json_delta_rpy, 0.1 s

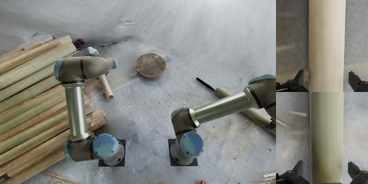R 208 -928 47, 0 0 -100, 65 -76 -1, 88. L 705 407 22, 0 0 -100, 41 -91 0, 87. Camera -162 35 1107, 54 2 -84, 0 -100 -2

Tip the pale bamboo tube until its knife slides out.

{"left": {"position": {"x": -0.4, "y": 0.0, "z": -1.6}}}
